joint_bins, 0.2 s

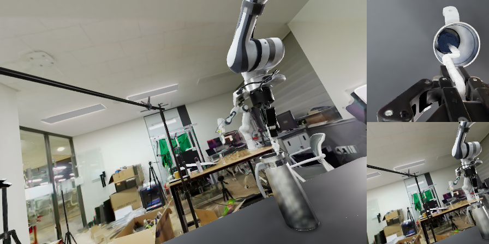R joints -13 27 19 -100 3 125 110, 649 78 302, -4 18 -98, 95 -31 -9, 15. Camera 122 390 336, 98 -4 21, 3 -95 -32

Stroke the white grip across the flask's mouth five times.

123 126 130 124 135 131 121 1
